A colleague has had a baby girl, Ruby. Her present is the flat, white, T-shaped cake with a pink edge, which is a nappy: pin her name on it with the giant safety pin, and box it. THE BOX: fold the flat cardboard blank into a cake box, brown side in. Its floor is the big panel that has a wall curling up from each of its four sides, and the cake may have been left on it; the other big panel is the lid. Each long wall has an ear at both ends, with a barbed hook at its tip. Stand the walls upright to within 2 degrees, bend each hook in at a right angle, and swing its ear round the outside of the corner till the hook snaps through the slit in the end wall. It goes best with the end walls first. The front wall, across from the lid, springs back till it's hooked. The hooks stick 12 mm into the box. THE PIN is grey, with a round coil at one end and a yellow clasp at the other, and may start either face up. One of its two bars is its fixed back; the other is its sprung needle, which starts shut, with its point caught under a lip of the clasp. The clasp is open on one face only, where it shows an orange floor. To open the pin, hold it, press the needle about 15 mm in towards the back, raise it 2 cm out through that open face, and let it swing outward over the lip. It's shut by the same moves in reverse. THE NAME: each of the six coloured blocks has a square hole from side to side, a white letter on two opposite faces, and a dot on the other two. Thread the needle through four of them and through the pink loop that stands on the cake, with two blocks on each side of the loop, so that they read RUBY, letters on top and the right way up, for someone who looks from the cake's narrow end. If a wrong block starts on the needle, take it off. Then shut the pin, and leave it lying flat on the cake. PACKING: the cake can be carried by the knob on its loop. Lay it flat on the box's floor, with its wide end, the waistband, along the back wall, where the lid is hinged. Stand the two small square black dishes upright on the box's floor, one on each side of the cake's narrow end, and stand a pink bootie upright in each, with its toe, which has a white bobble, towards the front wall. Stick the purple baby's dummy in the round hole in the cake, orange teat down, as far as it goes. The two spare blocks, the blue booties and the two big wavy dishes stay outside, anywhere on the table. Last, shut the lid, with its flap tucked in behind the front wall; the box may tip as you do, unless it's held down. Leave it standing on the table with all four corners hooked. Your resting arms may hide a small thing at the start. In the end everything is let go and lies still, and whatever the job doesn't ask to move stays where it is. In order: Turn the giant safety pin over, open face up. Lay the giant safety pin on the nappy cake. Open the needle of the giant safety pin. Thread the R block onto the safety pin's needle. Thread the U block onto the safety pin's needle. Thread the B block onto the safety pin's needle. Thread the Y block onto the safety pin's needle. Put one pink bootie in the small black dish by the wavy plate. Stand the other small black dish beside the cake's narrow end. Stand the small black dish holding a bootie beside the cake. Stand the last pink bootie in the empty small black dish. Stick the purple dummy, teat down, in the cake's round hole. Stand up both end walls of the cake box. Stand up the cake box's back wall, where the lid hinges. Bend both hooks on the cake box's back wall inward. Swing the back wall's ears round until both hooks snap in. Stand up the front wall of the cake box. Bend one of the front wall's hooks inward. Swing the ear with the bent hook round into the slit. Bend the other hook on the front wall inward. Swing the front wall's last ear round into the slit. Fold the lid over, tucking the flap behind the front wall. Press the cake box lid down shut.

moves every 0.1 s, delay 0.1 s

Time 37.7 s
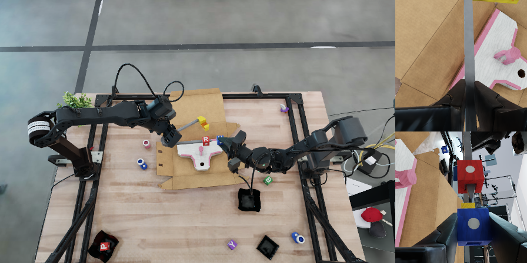C565 R519725345419516557497403524026 L478730357552584514555479419009

hold
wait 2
R497500500
R495500501
R491500501
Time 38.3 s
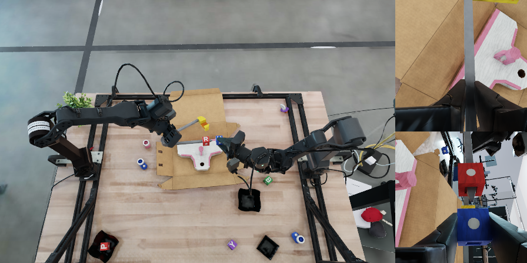C565 R518725345419516557497403524026 L478730357552584514555479419009

R488499500
R487499499
R487499499
R485500499
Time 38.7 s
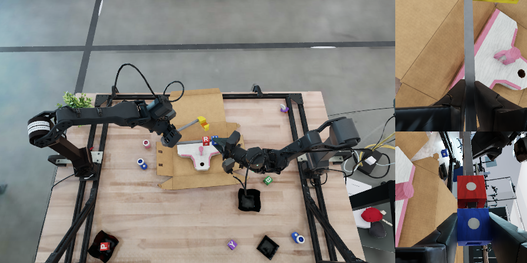C565 R513725345419516556497403524026 L478730357552584514555479419009

R482499499
R482499499
R483500499
R489500499500500501517
